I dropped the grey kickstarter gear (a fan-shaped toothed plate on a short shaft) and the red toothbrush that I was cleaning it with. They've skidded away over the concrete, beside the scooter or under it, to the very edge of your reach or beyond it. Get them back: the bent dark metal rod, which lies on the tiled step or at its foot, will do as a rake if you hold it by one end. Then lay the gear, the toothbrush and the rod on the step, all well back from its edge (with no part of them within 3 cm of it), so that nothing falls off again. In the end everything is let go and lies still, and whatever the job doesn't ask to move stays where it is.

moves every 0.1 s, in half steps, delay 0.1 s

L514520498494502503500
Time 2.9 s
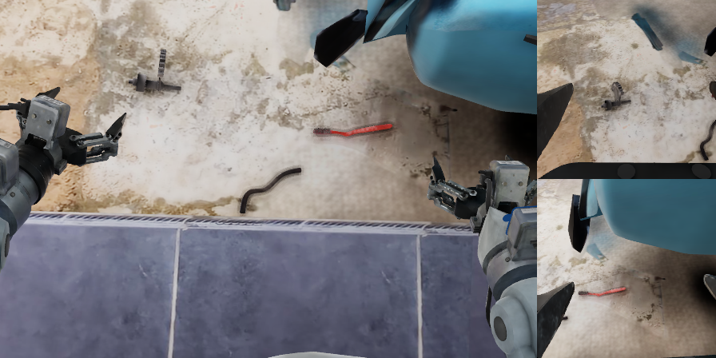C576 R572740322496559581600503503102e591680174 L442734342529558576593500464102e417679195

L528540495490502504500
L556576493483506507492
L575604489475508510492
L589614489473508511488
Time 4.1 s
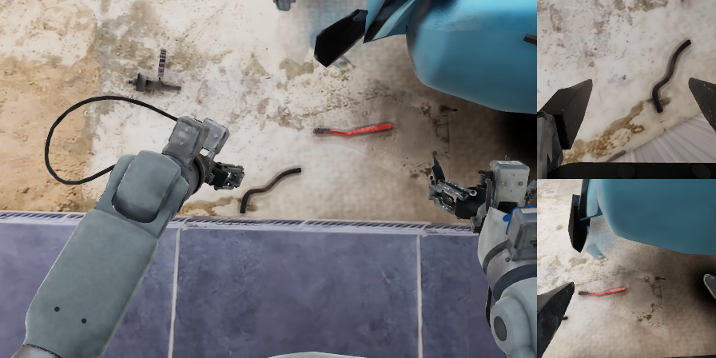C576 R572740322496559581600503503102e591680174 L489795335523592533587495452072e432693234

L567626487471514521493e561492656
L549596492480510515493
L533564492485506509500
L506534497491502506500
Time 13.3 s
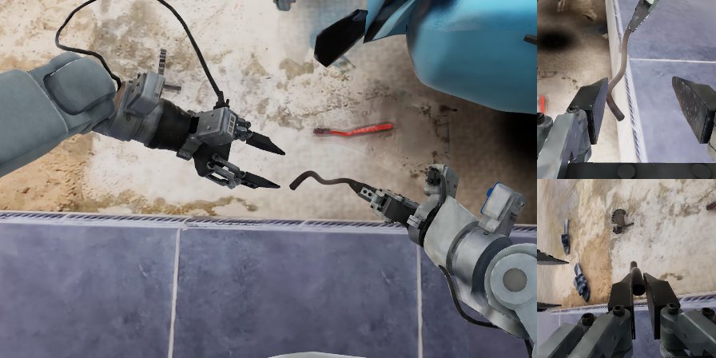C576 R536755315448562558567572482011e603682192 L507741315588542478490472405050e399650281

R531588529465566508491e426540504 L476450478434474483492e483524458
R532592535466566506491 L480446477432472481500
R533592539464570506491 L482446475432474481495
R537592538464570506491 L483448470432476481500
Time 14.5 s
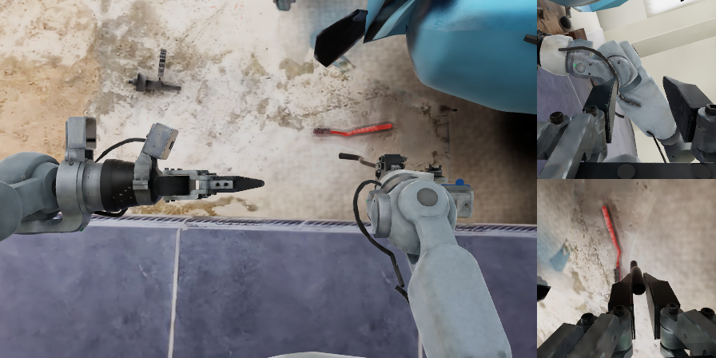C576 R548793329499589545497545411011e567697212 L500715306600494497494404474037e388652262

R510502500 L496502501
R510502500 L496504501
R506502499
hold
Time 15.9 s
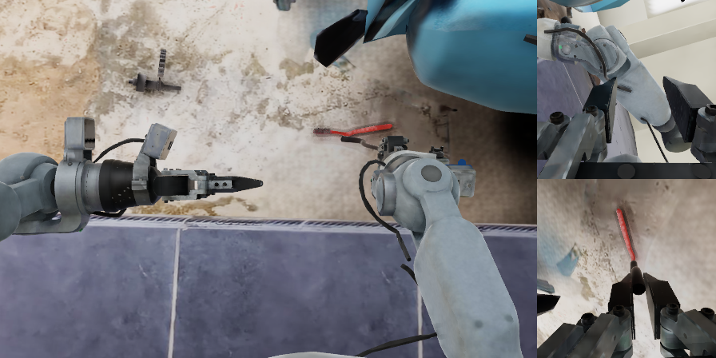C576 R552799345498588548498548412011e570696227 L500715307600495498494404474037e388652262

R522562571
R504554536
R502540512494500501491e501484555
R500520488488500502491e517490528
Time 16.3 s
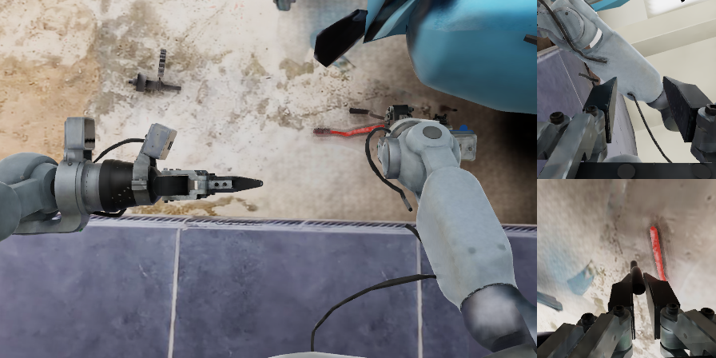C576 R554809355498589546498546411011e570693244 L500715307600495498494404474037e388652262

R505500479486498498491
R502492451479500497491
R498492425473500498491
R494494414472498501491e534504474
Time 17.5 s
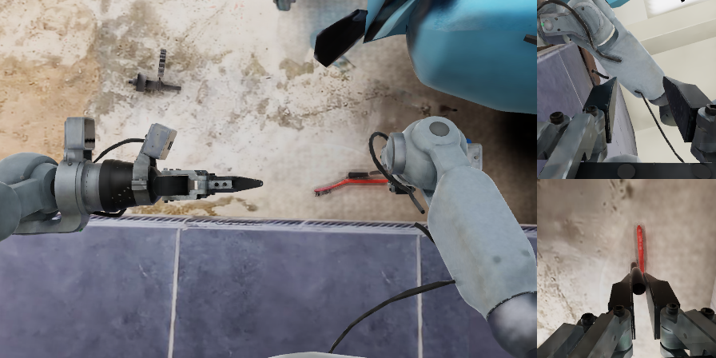C576 R554806331498598517499517402011e578693240 L500715307600495498494404474037e388652262

hold
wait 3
R501484504
R502468510
R499424518
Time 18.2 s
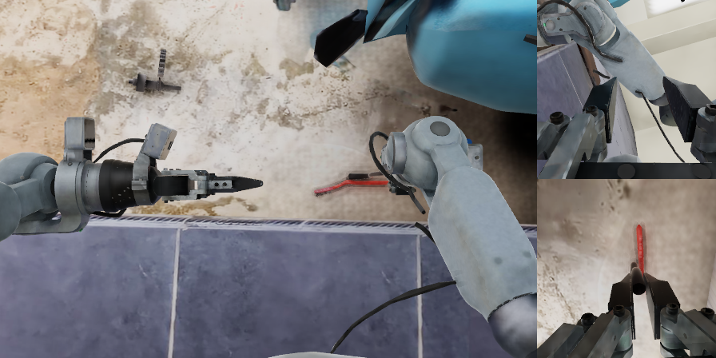C576 R555804331498599516499516401011e580693239 L500715307600495498494404474037e388652262

R499388518
R495368517509494503491e561490478
R491364508513490506491e566486469
R488380490526478512491
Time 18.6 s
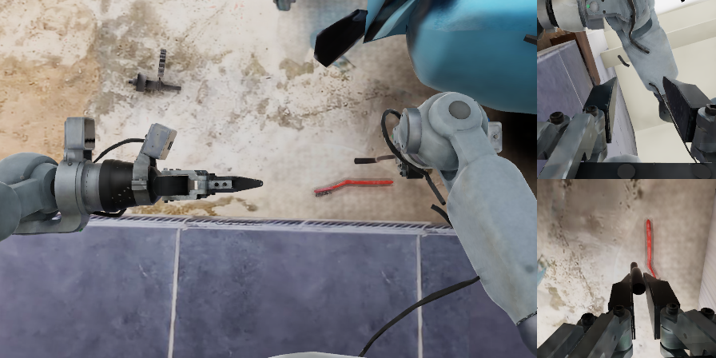C576 R556780332497598519501519402011e590691232 L500715307600495498494404474037e388652262

R481394481540468520491
R485410460548458522491
R483414456555454525491
R484420450553454526491
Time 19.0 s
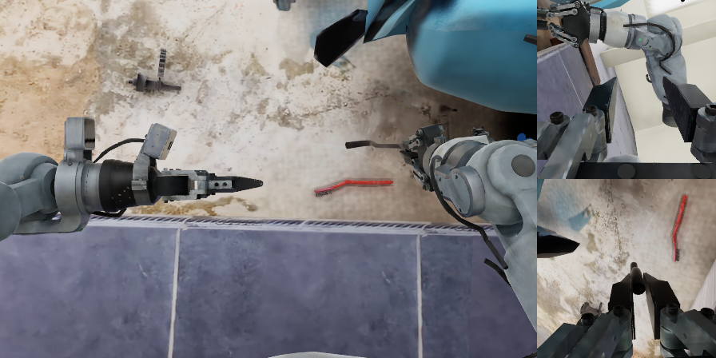C576 R552760328471583547522554419011e607684213 L500715307600495498494404474037e388652262

R485422448553454526491
R489424449553454526491
R491428449551452526491e554438459
R496432450551454524491
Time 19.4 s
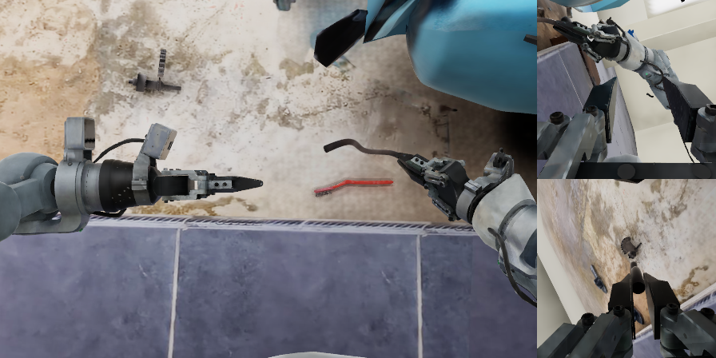C576 R547742319437550559530586459011e622671198 L500715307600495498494404474037e388652262

R498434454551456524491
R496434454551454526491e536474543
R495434458551454526491e534484567
R484434464546458523491
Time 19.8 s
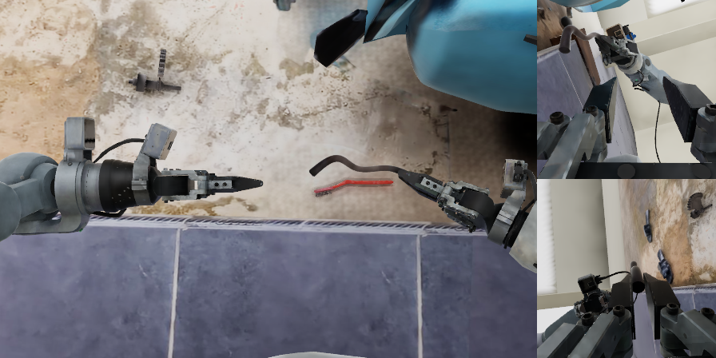C576 R544725309412514545518598506011e627666201 L500715307600495498494404474037e388652262

R471436472540464520491
R456452493522482511491
R451472510507496503491e508496525
R466480504e511490518
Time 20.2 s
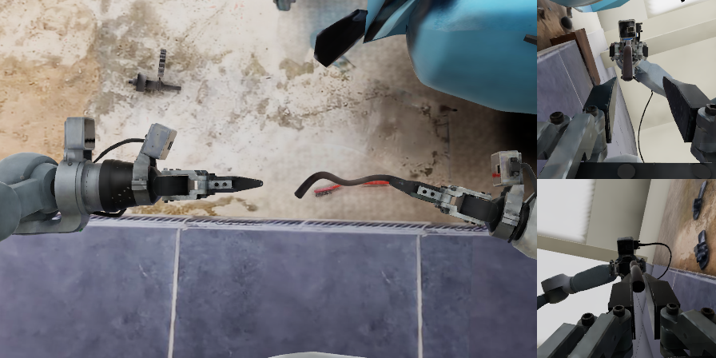C576 R536716307406499533508597525011e629666209 L500715307600495498494404474037e388652262

R487492496
hold
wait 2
L512498500
L525498502
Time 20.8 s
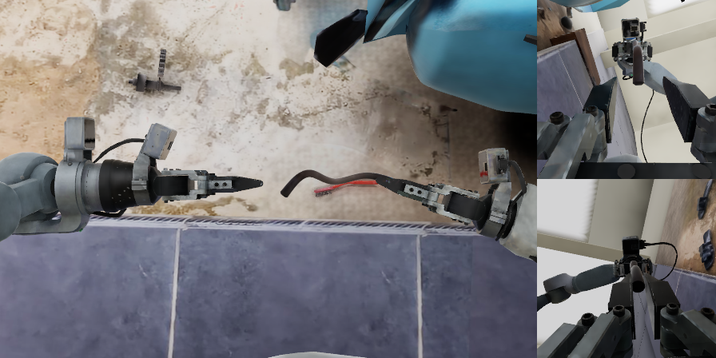C576 R535715306405499532507596525011e629666211 L500716307600495498495404474037e389653263

L547492502502502500492
L565490501502502500492
L555488503502502498492
L538490500
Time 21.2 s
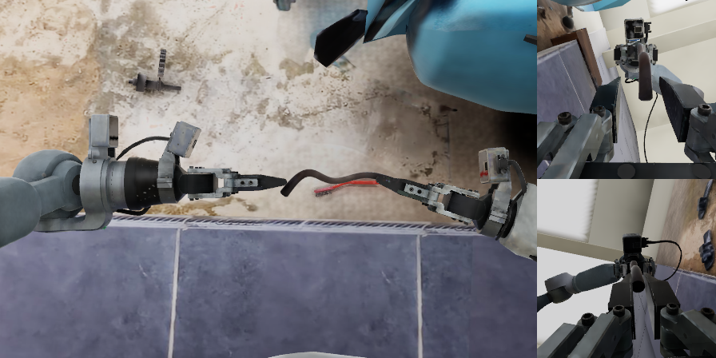C576 R535715306405499532507596525011e629666211 L510715307600495497494404474029e390655264

L519496503500500500471
L508496501500500500473
L502496502500500500484
L502498502500500500490
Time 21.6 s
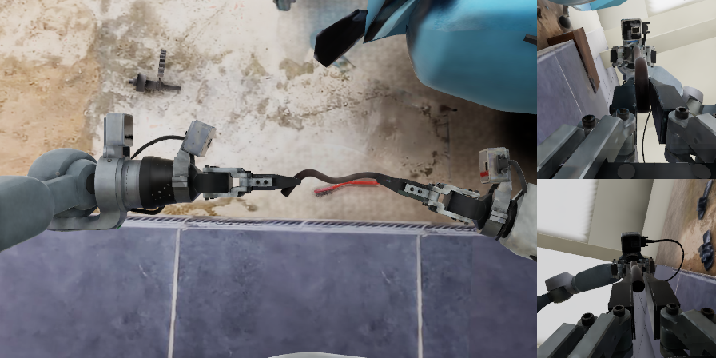C576 R535715306405499532508596525011e629665211 L512714307600495497494404474011e391656265

L502498502500500500490
L502500502500500500490
L500500500
L500500500
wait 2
R500500500500500500531
R500500500500500500531
R500500500500500500524
R502502502500500500507
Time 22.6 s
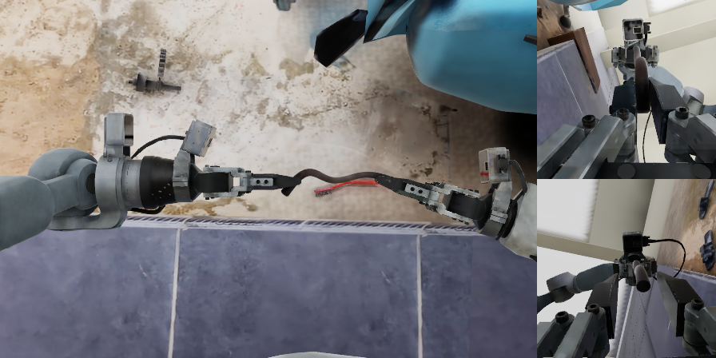C576 R535715306405498532507596526039e630665211 L512714307600495497495404474011e391656265

hold
hold
hold
R522506496
R546510494
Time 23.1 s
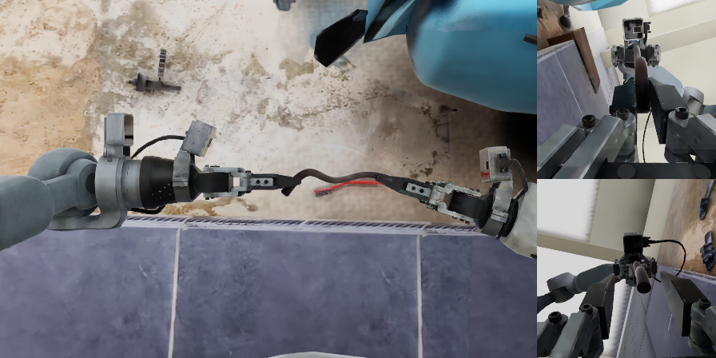C576 R536714306405497532506596526039e630664211 L512714307600495497495404474011e391656265

R573532502491510493500 L481500507
R587548510482518489500e530458495 L462502514
R559574525466532481500e525460482 L437532537492482512490
R527594540453542473500 L422558556482468523490
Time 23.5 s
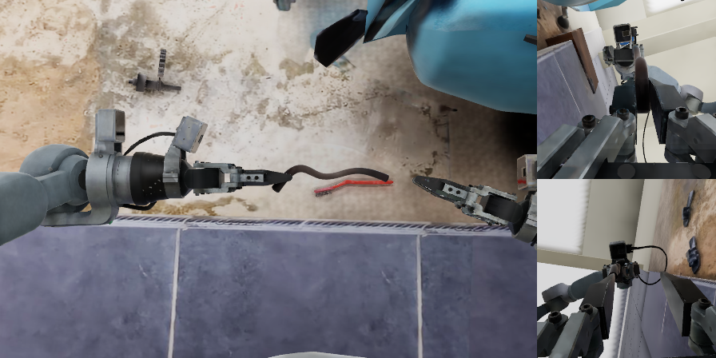C576 R552725311412512545518598510039e633660209 L506716312600497502498403476011e389653263

R500588536451544476500 L420572556474460529490
R501582540451548476500 L429572559473456531490
R501582542451548476500 L432572554473456531490
R497578543454546477500 L434570554472456529490e477480461
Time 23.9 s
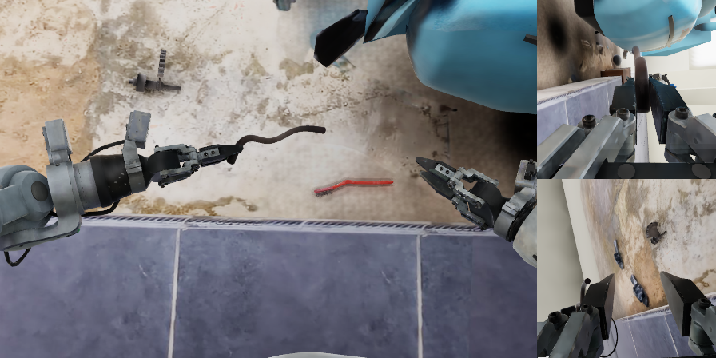C576 R554747319438549562533587463039e631662205 L489733326592523532524403500011e383648257

R500578549454548477500 L434570554472454529490e484488466
R501578555454548477500 L432568556472454529490
R499578555454548477505 L432568556473456531490
R501582555453548475505 L435568560473456531490
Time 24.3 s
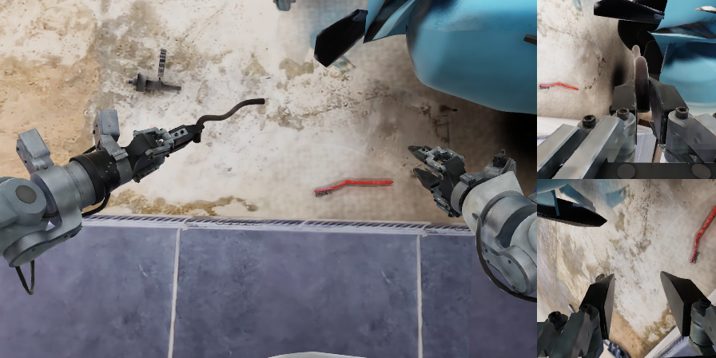C576 R556765327473580554526560424041e618676213 L473750339568552553541414532011e381646253

R500590549460540478500 L435566560472454529490
R499598543467534483500e392556595 L440564563474454529490
R506618523475526486500e400542569 L440564563474456529490
R502628512482518491500 L434566566474456529490e547564525
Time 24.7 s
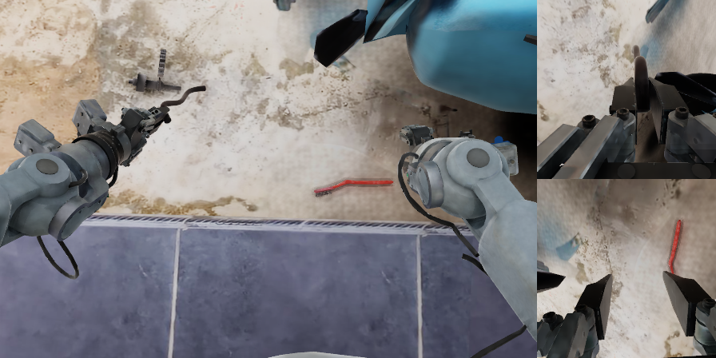C576 R555785336495593537511537408044e598688230 L458766351534575556542434563011e386652257

R505638495489510494500 L428566569475454531490e562574530
R502640488495504497500 L426568569475452531490
R503612481 L444552554481464521490
R507580483 L457532544488476516490
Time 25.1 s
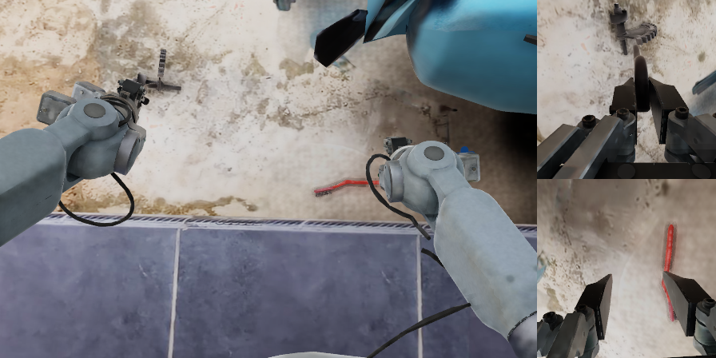C576 R554811334499594533508533406044e585692238 L446779363502588547530455584011e397663264

R508536497 L471518519493488509490
R504510499 L489504508e510512496
L494502499e502508489
L497504496
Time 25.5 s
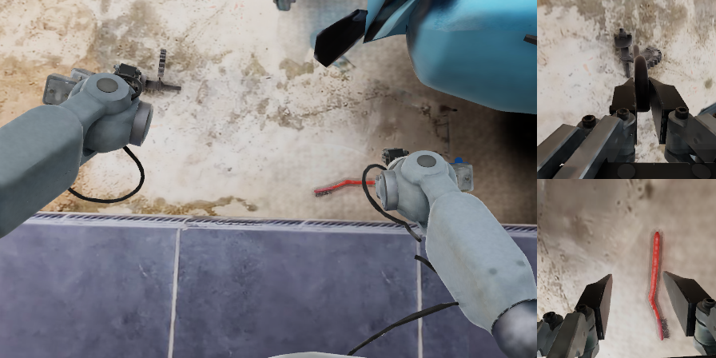C576 R555815334500595532508532406044e581693240 L442781366495589545527458586011e402667268

L499502496
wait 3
R491518497501500504500 L502512524
R485536494501502508500 L506522550498502500490
R484562487500502510490 L507544580498504498490
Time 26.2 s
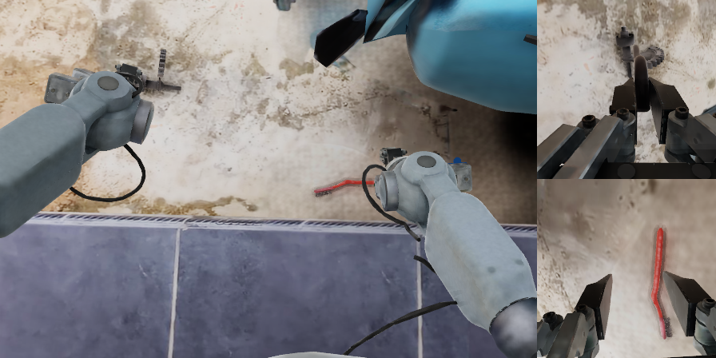C576 R552818334496594534506534406044e578692243 L444784370497590544528459587011e408669270

R486580486498502511490 L502562597498502498490
R497566484497504505490 L488580563e609538545
R510542486496504499495 L480588526e602536526
R509526494498502498491 L477576498
